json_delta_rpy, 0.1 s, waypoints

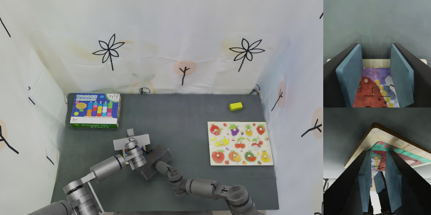R 448 88 23, 53 49 -69, -68 74 1, 14. L 521 138 22, 42 10 -90, 19 -98 -2, 28. Camera 19 -17 1295, 47 1 -88, -1 -100 -2

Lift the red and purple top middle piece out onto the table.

{"right": {"position": {"x": 0.1, "y": 0.0, "z": 0.1}, "rotation": {"roll": 0.1, "pitch": 0.7, "yaw": -0.5}, "grip": 0.18}, "left": {"position": {"x": 1.8, "y": -0.5, "z": 2.5}, "rotation": {"roll": -0.2, "pitch": -0.6, "yaw": -0.4}, "grip": 0.32}}
